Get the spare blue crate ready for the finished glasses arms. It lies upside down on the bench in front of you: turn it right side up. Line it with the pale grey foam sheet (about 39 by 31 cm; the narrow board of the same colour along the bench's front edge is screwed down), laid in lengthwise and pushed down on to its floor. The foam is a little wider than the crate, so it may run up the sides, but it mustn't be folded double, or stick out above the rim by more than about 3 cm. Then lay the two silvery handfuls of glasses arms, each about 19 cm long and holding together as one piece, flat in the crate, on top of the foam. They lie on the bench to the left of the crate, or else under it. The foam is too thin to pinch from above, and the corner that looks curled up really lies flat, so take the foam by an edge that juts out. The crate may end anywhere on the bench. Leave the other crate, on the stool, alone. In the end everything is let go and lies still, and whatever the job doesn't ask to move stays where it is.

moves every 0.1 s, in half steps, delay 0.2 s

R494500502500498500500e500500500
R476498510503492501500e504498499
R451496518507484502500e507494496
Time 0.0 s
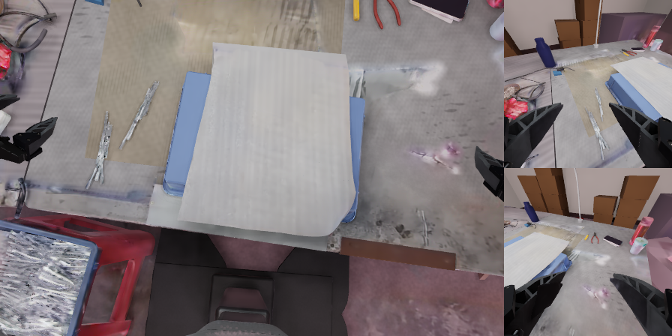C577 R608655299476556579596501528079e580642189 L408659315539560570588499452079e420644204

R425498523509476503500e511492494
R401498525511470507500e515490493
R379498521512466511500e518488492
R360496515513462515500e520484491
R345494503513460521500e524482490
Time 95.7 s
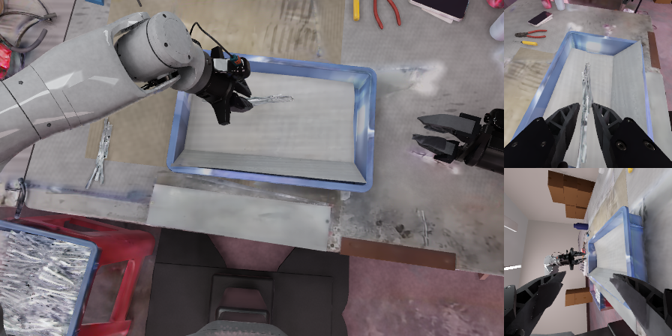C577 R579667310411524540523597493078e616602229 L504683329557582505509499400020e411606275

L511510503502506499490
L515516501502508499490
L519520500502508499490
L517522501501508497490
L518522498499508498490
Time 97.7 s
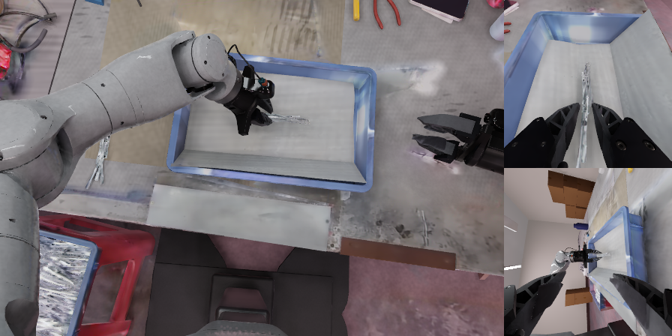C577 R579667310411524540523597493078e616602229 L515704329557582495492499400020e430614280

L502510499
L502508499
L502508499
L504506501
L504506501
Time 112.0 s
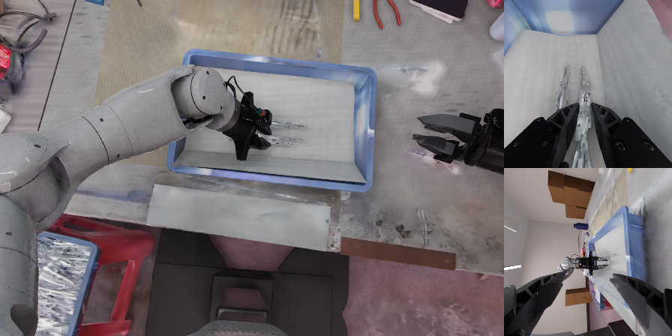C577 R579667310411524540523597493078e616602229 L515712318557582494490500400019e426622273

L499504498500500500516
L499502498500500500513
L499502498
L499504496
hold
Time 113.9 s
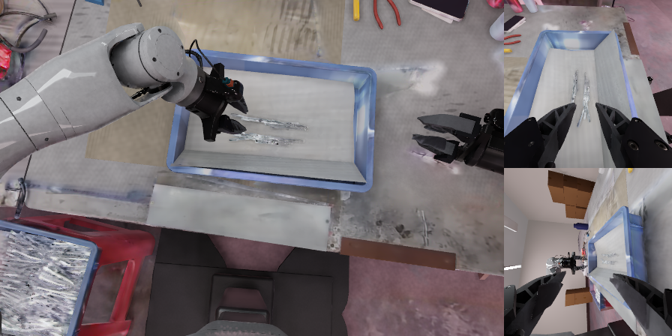C577 R579667310411524540523597493078e616602229 L499684320557582495490500400033e408608271

hold
hold
hold
hold
hold
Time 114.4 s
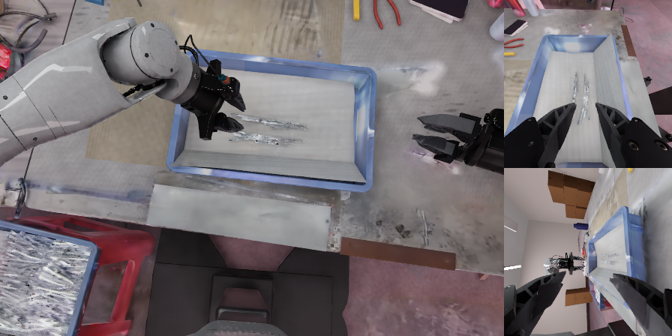C577 R579667310411524540523597493078e616602229 L499681319558582495490501400033e406606270

hold
hold
hold
hold
hold
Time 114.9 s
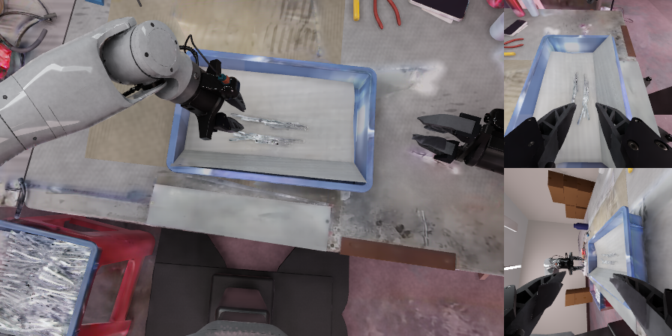C577 R579667310411524540523597493078e616602229 L499681319558582495490500400033e406606270

hold
hold
hold
hold
hold
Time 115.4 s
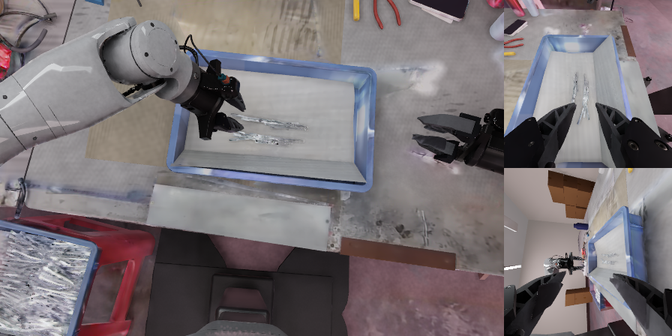C577 R579667310411524540523597493078e616602229 L499681319558582495490500400033e406606270

done
